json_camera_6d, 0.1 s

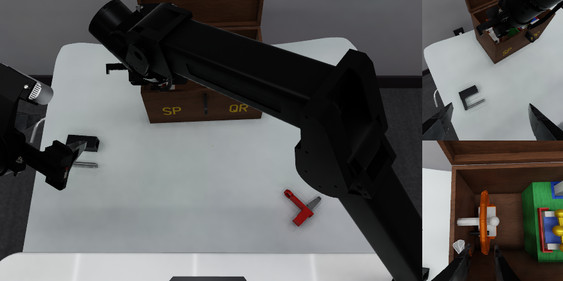R -92 -131 681, -4 -10 99, 100 -3 3, 25. L -225 -11 524, 38 -25 89, 87 44 -25, 87. Camera 691, 0 -43 -90
{"right": {"position": [-0.092, -0.131, 0.681], "rotation": [-0.025, -0.994, -0.106, 0.999, -0.028, 0.032], "gripper": 0.025}, "left": {"position": [-0.225, -0.011, 0.524], "rotation": [0.328, -0.866, -0.378, 0.866, 0.435, -0.245], "gripper": 0.087}}

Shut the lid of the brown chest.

{"right": {"position": [-0.082, -0.145, 0.641], "rotation": [-0.031, -0.993, -0.110, 0.999, -0.035, 0.036], "gripper": 0.032}, "left": {"position": [-0.232, -0.015, 0.526], "rotation": [0.330, -0.867, -0.374, 0.884, 0.423, -0.201], "gripper": 0.088}}
